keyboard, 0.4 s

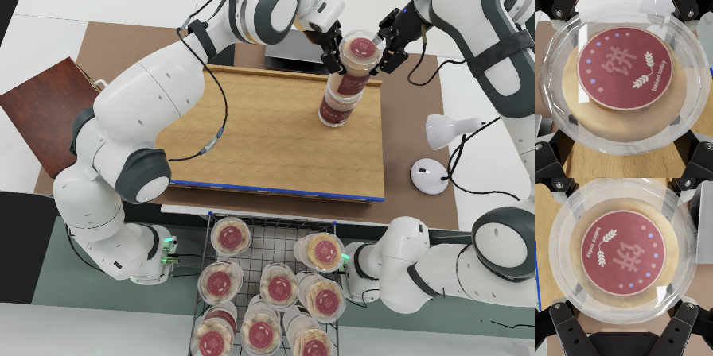R 303 577 493, -32 95 0, 10 3 99, 87. L 232 586 500, 66 74 -8, -9 -3 -100, 87. Camera 970, 4 96 27, 100 -4 0

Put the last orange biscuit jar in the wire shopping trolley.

R> a4 s52 x10 L> a4 s52 x10
